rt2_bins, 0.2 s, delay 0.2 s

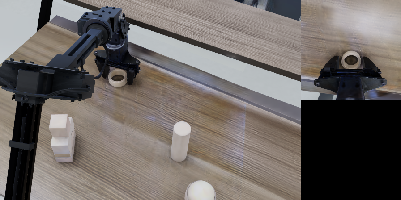R 444 121 18, 3 1 -100, -16 99 0, 51. Camera 17 -181 588, 55 28 -79, 46 -89 0

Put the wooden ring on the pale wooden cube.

0 128 128 128 128 128 128 2
